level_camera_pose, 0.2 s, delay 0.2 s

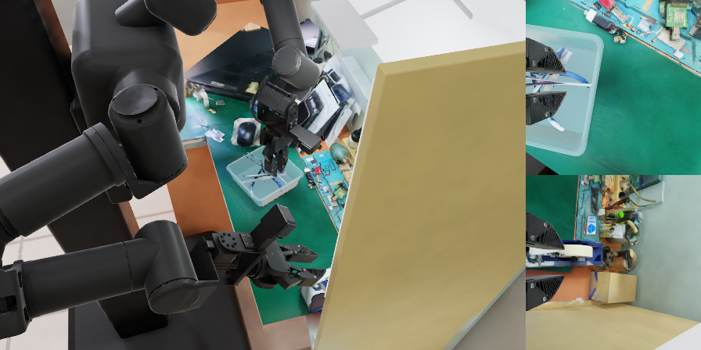R 102 779 433, 74 60 29, 36 0 -93, 33. L 32 911 814, 0 100 0, -67 0 -74, 24. Camera 988, 0 75 66, 100 1 0
R525695358574560529536500407033 L508728454500600500433500426024

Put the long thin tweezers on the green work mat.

R525695358574560529536500407032 L508731454500600500433500426019
